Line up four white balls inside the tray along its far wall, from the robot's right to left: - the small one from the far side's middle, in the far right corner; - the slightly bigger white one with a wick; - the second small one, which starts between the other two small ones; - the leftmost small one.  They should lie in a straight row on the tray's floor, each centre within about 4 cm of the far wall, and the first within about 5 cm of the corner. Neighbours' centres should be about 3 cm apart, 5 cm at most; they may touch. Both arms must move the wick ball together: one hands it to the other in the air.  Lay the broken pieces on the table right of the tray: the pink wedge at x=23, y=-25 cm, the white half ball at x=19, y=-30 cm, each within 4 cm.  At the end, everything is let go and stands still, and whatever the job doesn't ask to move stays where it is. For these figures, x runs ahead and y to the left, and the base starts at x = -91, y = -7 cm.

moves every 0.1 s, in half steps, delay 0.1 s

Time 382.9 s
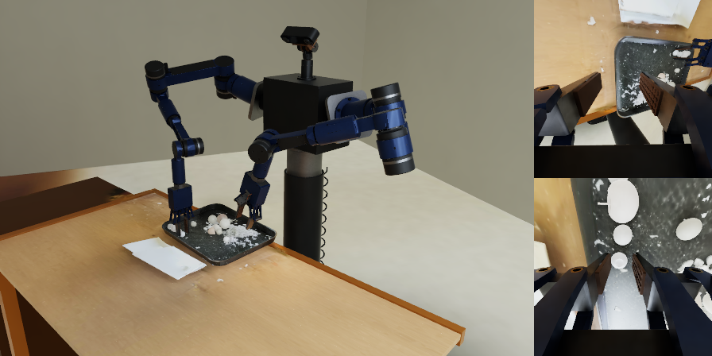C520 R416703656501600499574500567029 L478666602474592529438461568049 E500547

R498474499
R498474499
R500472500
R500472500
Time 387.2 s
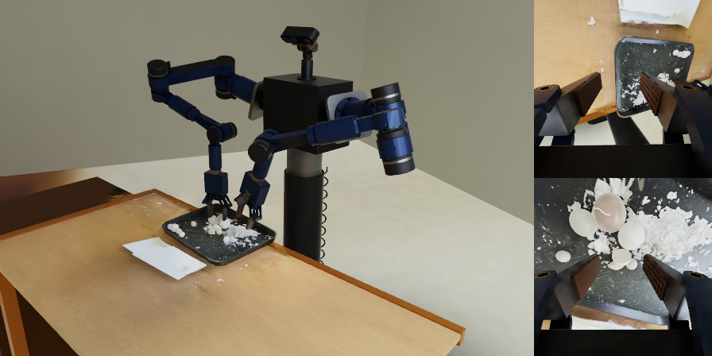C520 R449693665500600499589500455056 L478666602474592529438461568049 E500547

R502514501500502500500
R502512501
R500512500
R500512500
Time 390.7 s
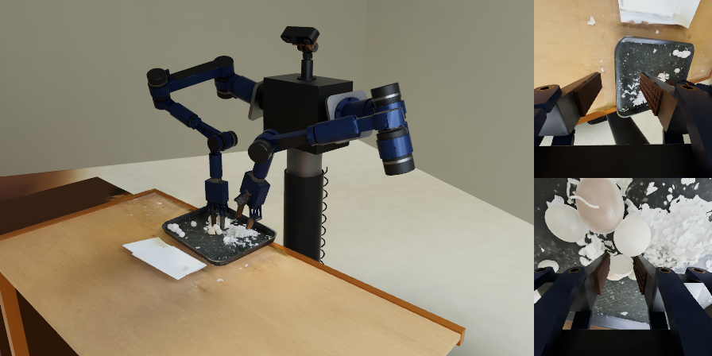C520 R449701665500600499587500451031 L478666602474592529438461568049 E500547

R500490500500500500494
R500476500500500500504
R500472500
R498474499
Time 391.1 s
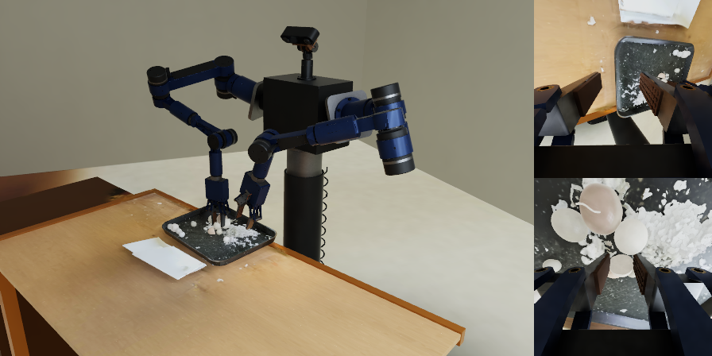C520 R450698665501600499587499451031 L478666602474592529438461568049 E500547

R498474499
R498474499
R498472499
R500474500
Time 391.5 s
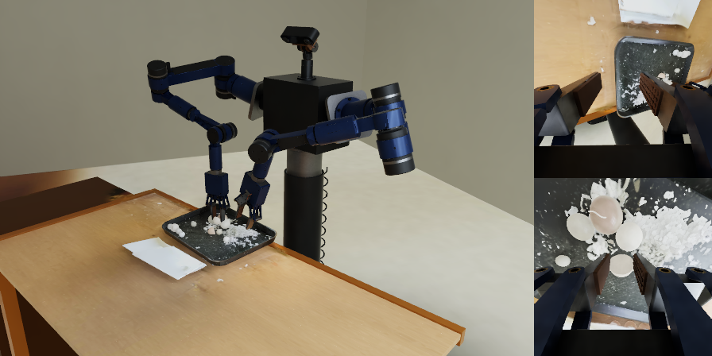C520 R449692665501600499587499451031 L478666602474592529438461568049 E500547

R498486499
hold
hold
hold
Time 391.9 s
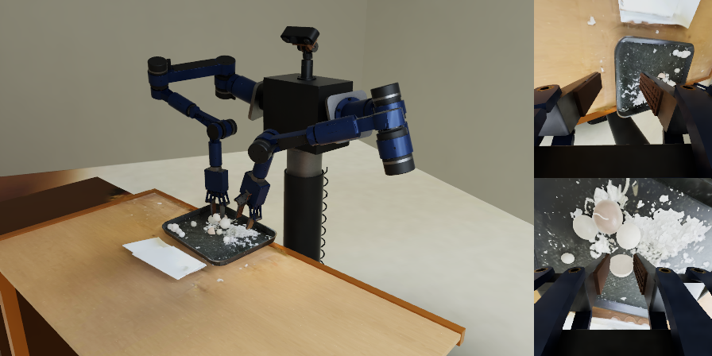C520 R449689665500600499587499451031 L478666602474592529438461568049 E500547

R496502502
R481506510
R463508521501500496500
R445512532
R428514543501504496500
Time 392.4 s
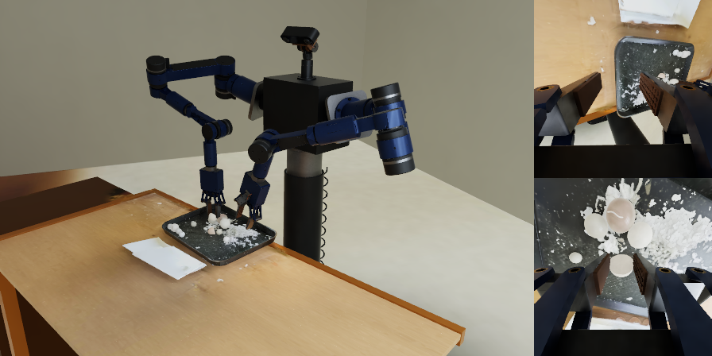C520 R443690668502600499588498452031 L478666602474592529438461568049 E500547

R420514555500504494500
R409512567
R409512579500504497500
R408510589
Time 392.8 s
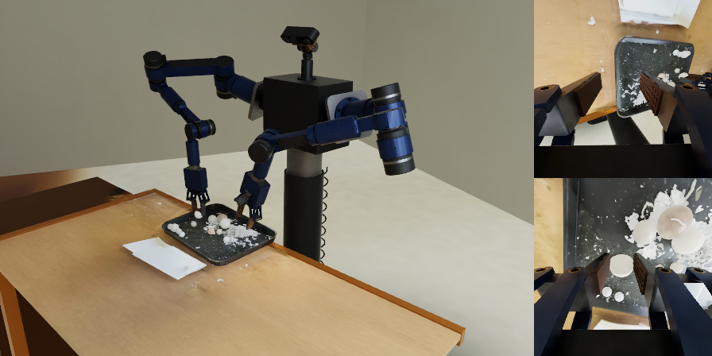C520 R427693680505600499587495451031 L478666602474592529438461568049 E500547

R410506596
R414500600
R423496603499502504500
R428492599499502507500
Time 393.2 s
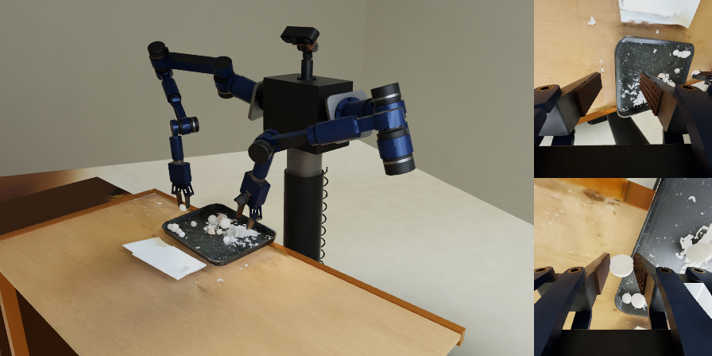C520 R409693700505600498587494451031 L478666602474592529438461568049 E500547

R439490593503502505500
R449490583503502505500
R463490566500500506500
R473490548
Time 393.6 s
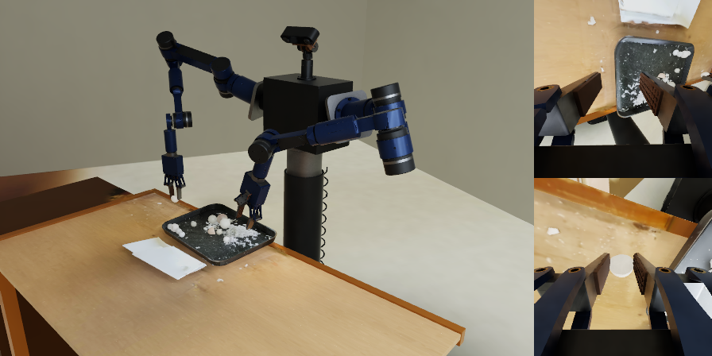C520 R398691719502600499587498451031 L478666602474592529438461568049 E500547

R482494532503500503500
R492498512
hold
hold
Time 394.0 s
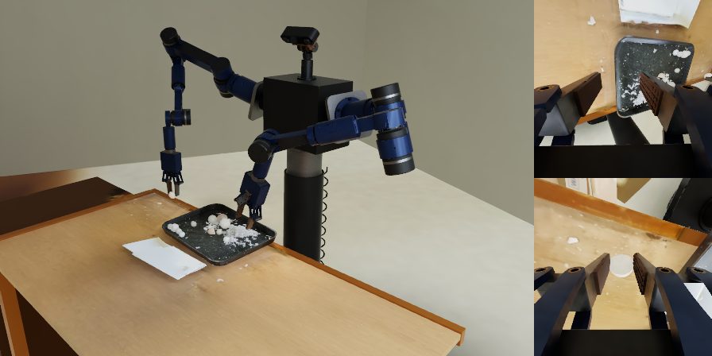C520 R395690724500600500587500451031 L478666602474592529438461568049 E500547

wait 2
R500512500
R500522500
R502524501
R502522501
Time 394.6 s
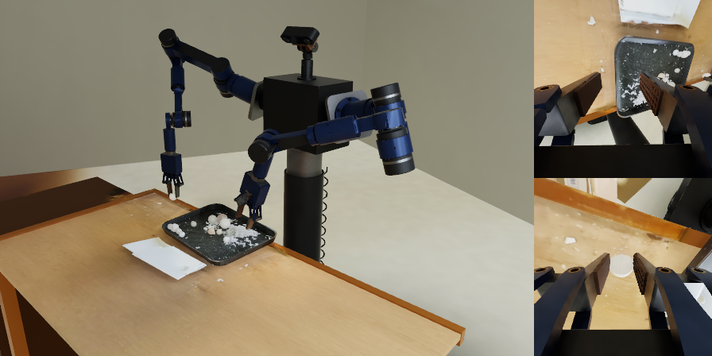C520 R395693724500600500588500452031 L478666602474592529438461568049 E500547

R502520501
R502516501
R502512501
R501512498
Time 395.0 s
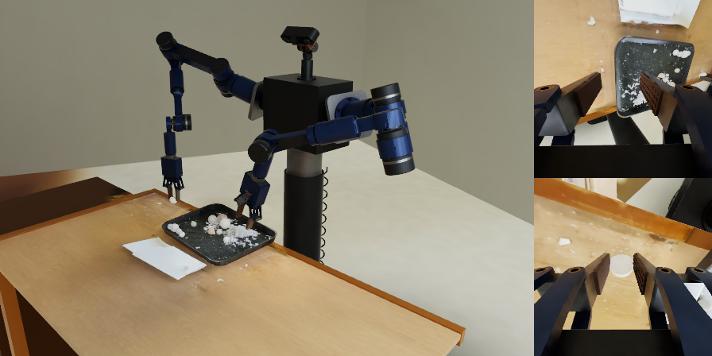C520 R395697724500600500588500452031 L478666602474592529438461568049 E500547

R501512498
R500512500
R500512500
R502510501
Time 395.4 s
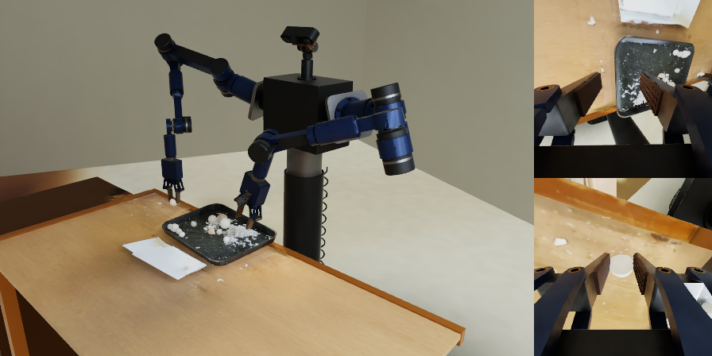C520 R395699724500600500588500452031 L478666602474592529438461568049 E500547

R502508501
R500508500
R500508500
R500508500
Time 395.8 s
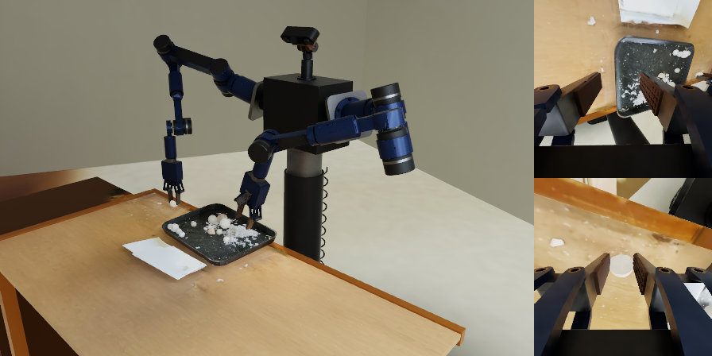C520 R395701724500600500588500452031 L478666602474592529438461568049 E500547

R500506500
R500506500
R500506500
R500506500
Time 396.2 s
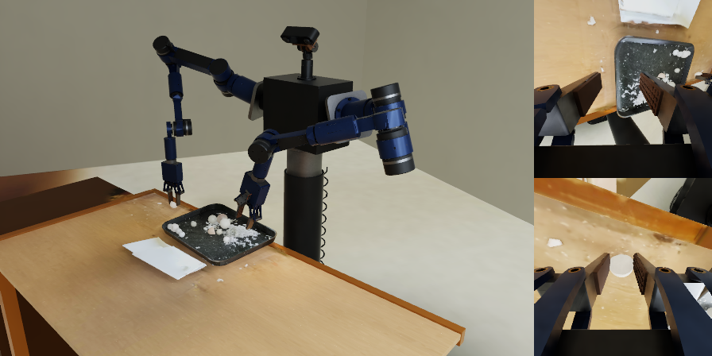C520 R395702724500600500588500452031 L478666602474592529438461568049 E500547

R500506500
R500504500
R500504500
R500506500
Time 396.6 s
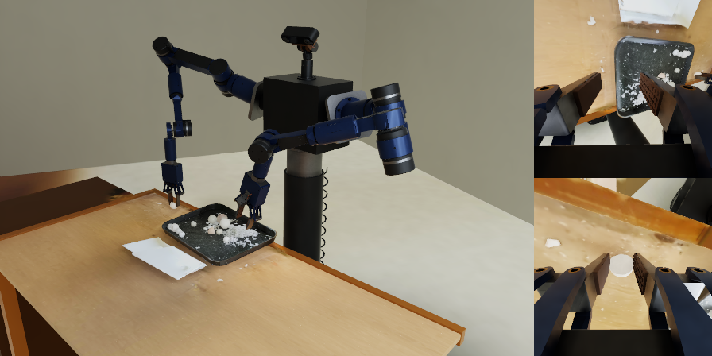C520 R395703724500600500588500452031 L478666602474592529438461568049 E500547

R500506500
R501506498
R500504500
R502502501
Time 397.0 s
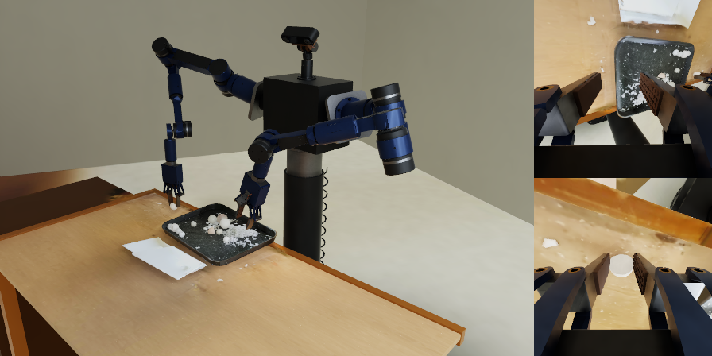C520 R395704724500600500588500452031 L478666602474592529438461568049 E500547

hold
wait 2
R500502500499502502520
R500502500499502502520
R500500500500500500515
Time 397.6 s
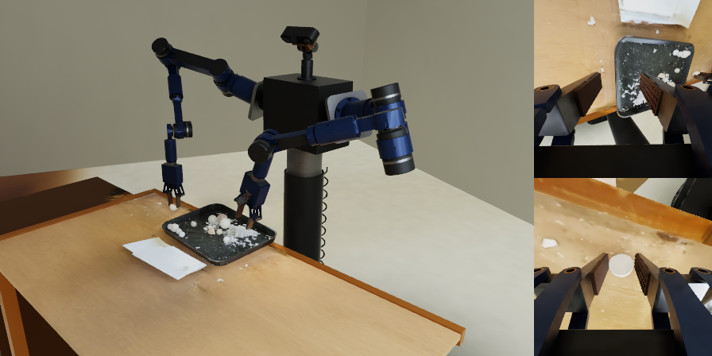C520 R395704724500600499587500451041 L478666602474592529438461568049 E500547

hold
hold
hold
hold
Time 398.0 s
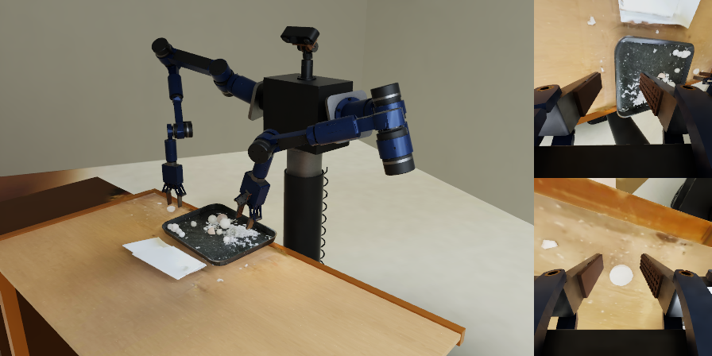C520 R395704724500600499587500451049 L478666602474592529438461568049 E500547

R502490501
R502478501
R498474499
R496472499
